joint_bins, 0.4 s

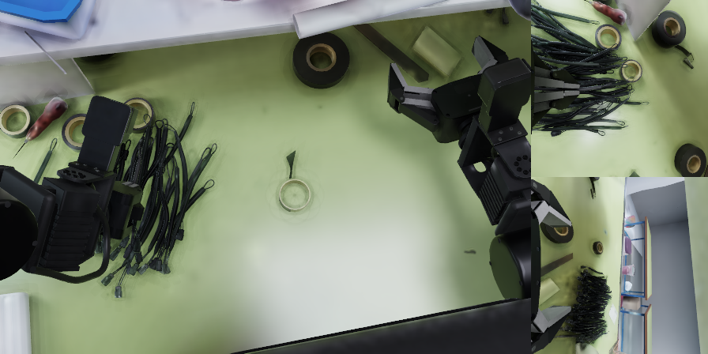R joints 20 -9 1 -106 -8 10 5, 460 -227 135, 95 15 -28, 15 -99 -2, 107. L joints -19 47 -45 -109 77 62 35, 361 183 54, 30 -16 -94, -48 -88 0, 4. Camera 158 34 905, 22 -4 -97, -17 -98 0

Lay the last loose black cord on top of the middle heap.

128 128 128 128 128 128 128 255 127 128 124 134 118 123 118 0
